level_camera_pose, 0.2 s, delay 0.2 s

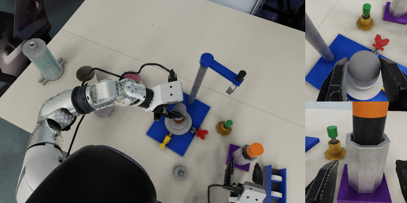R 256 641 92, 27 5 96, 96 0 -27, 62. L 76 576 230, 81 59 -1, -1 -1 -100, 35. Camera 697, 0 92 40, 100 0 0
R564660273527505596596500473062 L519644308581559499499499400035

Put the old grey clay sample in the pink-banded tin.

R553658267513509599599498487058 L509639316581559506507500400028
